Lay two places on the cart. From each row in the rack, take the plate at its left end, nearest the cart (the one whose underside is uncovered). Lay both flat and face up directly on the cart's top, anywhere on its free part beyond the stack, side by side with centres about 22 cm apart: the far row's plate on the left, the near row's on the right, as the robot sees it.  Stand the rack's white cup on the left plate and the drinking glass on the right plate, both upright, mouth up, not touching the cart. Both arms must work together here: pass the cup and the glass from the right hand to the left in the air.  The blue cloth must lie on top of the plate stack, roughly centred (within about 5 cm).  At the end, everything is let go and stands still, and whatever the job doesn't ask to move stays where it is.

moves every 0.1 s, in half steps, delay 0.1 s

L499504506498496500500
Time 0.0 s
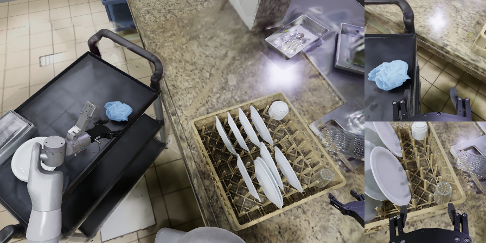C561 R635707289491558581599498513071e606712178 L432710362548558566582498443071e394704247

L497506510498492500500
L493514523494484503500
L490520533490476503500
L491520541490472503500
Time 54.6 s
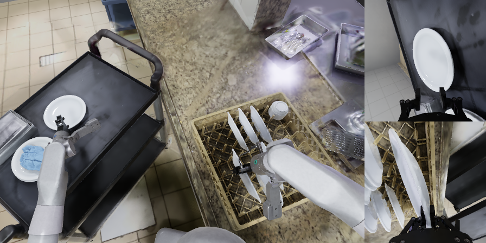C561 R547691308487597522404493472007e609615235 L372724374464555575524583450033e393703247

R500494504
R500496502
R500498504
R502498504
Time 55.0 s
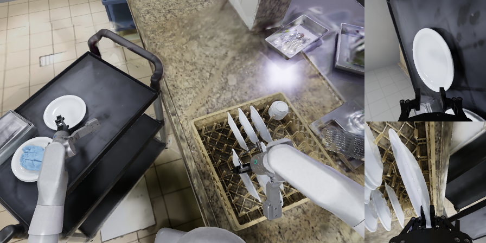C561 R547691308487597522404493472007e609616236 L372724374464555575524583450033e393703247

hold
hold
R492498501498502504494e501502506
R472500505491504513494e502512518
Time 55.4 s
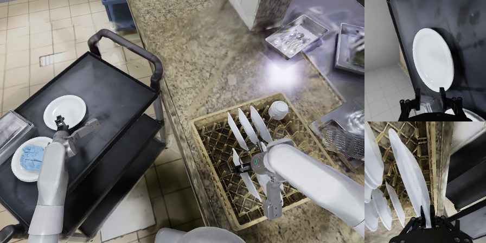C561 R547691308487597522404493472007e609616236 L372724374464555575524583450033e393703247

R449500510483508528494e504526536
R427498514475512541494e506540552
R414490520468516552494e509554561
R407480529463520561494e509568565
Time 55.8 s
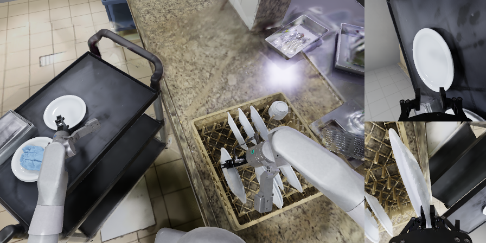C561 R535689310466593511407468481007e610622243 L372724374464555575524583450033e393703247

R410470540458524569494e510582567
R422460553454526574494e509592563
R443454567452528574494e506600556
R466454576452530572494e503602548
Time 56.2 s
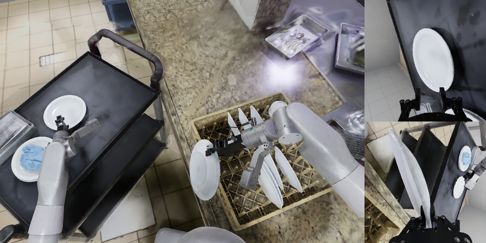C561 R518680319426567497433426511007e612637255 L372724374464555575524583450033e393703247

R491460584456530569494e502600536
R514470583461526563494e501592526
R527480575466524552494e498580518
R527490557474518539494e499560510
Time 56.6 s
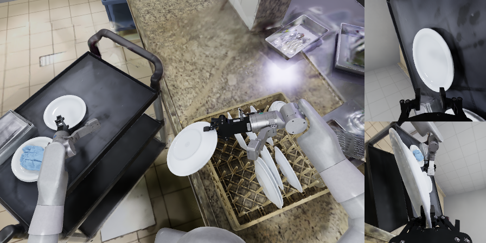C561 R518671335403526500477413544007e612655262 L372724374464555575524583450033e393703247

R518496534485510524494e498538504
R506500513493504511495e498516502
R498496500
R496494498
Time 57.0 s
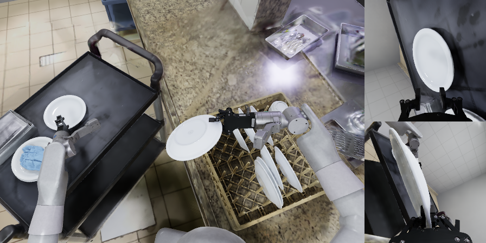C561 R522670342401513505492416553007e612662263 L372724374464555575524583450033e393703247

R498496498
R498494498
R498494498
R498496500
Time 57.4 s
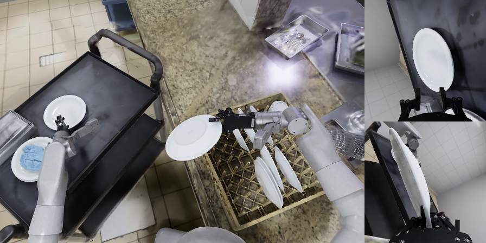C561 R521670342401512505492416553007e612662263 L372724374464555575524583450033e393703247

hold
hold
R494490501498500504495e498502502
R481468510492504517495e496510504
R466436522482510536495e491520509
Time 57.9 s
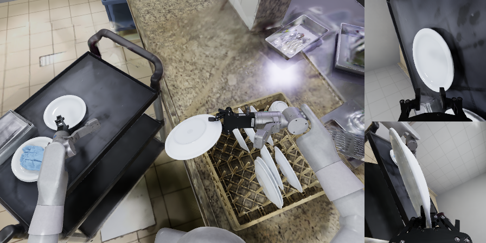C561 R521668342401509506496416555007e612662263 L372724374464555575524583450033e393703247

R459412533470512552495e487528512
R465400546459514563495e481538514
R479400565448518570495e480546516
R495416581436518574495e476554515
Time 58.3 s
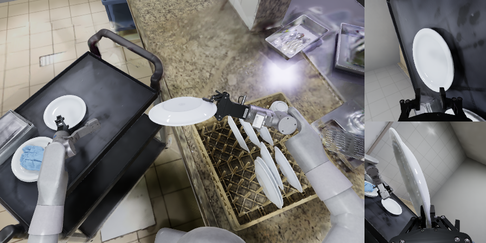C561 R515648352406473520533438571007e609668265 L372724374464555575524583450033e393703247

R509446594426516575495e471560513
R513486599418512572495e469564512
R509532594411506567495e467566508
R493570577408498559495e466566504
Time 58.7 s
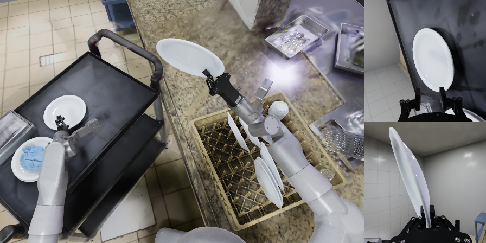C561 R518640373433451555559510580007e604679268 L372724374464555575524583450033e393703247

R472598554409490551495e466566500
R452608524414482544495e466564498
R437604495424476537495e467560494
R431590474433474532495e469554491
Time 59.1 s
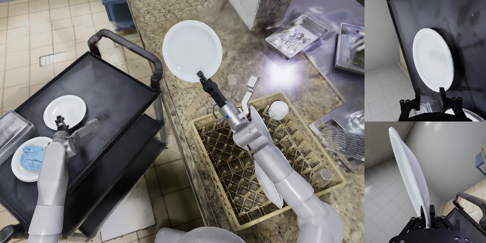C561 R513660384442475577539575554007e598691268 L372724374464555575524583450033e393703247

R431568460447474526495e473546491
R438546455460474521495e477536491
R453528459472478515495e483528492
R473510473485488508495e489518495
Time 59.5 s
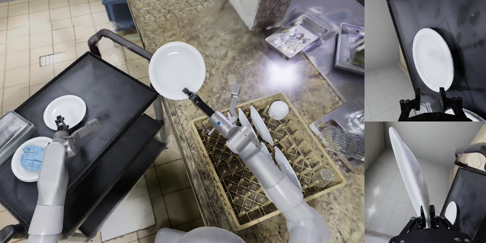C561 R501675377431494572519595526007e593699266 L372725374464555575524583450033e393703247

R488498487496496504495e496508498
R495490494
R498490498
R498492498
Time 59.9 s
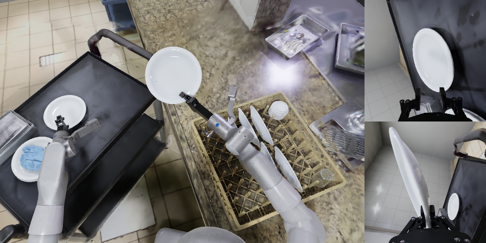C561 R499676375429496570516596521007e592701266 L372725374464555575524583450033e393703247

R498492498
R498492498
R498494498
R498496498
hold
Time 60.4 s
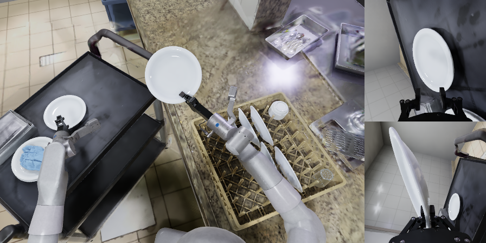C561 R499676374429495570515596522007e592701266 L372725374464555575524583450033e393703247

hold
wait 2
L515490510504506504500e500502500
L566462533516526514500e504508500
L639424557531550527500e510516497
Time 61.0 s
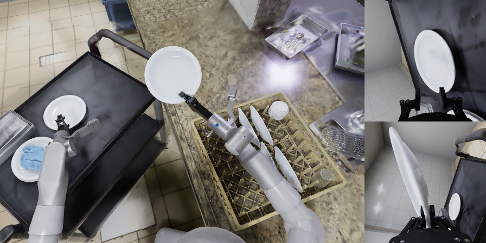C561 R499675374429495570515596523007e592701266 L374722376466552578520585452033e394703247

L716394558544568533500e516524496
L777372531554582532500e520528496
L814358484559590525500e521530494
L690416474536554512500e512518497
